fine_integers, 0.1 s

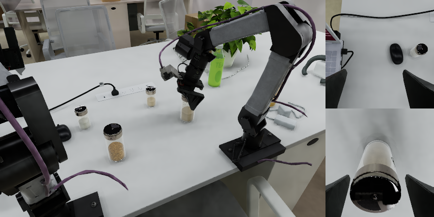R 235 -204 89, 13 33 -94, 93 -37 0, 86. L 273 356 312, 83 1 -56, 2 -100 0, 87. Camera -368 195 560, 74 -35 -58, -43 -90 -1
23483,-20440,8870,-24039,-16298,-4348,8604,27270,35609,31188,-27636,-186,-14724,8700

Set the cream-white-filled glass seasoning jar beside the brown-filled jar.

23373,-20124,8272,-23979,-16534,-4008,8700,27270,35608,31188,-27625,-183,-14739,8700
